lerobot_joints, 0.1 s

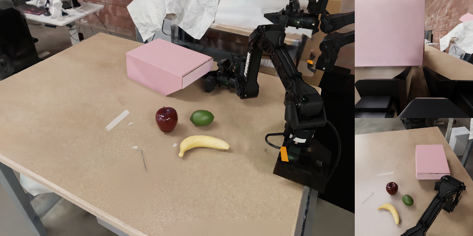R joints -50 161 70 83 -40 -2, 423 -327 25, 98 -16 -11, -16 -99 -4, 24. Camera 27 636 617, 37 -68 -63, -87 -49 2
{"j1.pos": -49.5, "j2.pos": 160.8, "j3.pos": 69.9, "j4.pos": 83.0, "j5.pos": -40.3, "j6.pos": -2.0, "grip.pos": 30}

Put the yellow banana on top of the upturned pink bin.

{"j1.pos": -49.6, "j2.pos": 160.3, "j3.pos": 69.6, "j4.pos": 82.8, "j5.pos": -40.3, "j6.pos": -2.1, "grip.pos": 31}
